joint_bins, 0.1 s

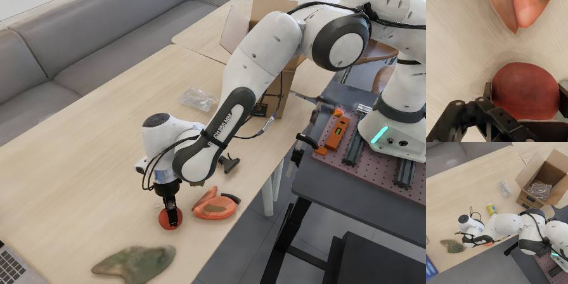R joints 37 69 12 -73 8 142 -12, 469 551 34, -18 21 -96, -70 66 28, 70. Camera 161 834 848, 33 -57 -75, -86 -51 1

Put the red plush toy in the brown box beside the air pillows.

126 119 128 120 129 127 129 93
